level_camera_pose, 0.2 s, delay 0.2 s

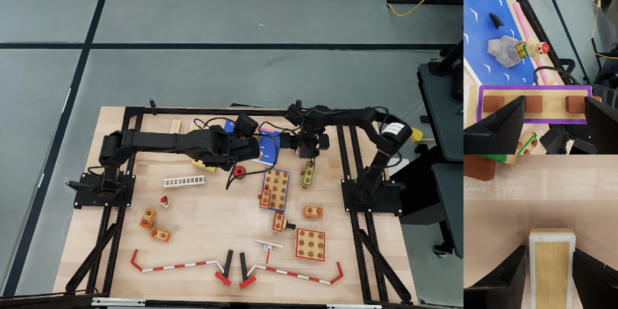R 274 1020 501, 0 100 1, -100 0 4, 31. L 34 791 430, 37 64 67, 46 -75 47, 45. Camera 1034, 0 91 42, 100 0 0
R568755375500600501400500504031 L509698357537564567546425547045

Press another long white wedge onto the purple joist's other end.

R568751375500600501400500504000 L509698357538564566548425546000
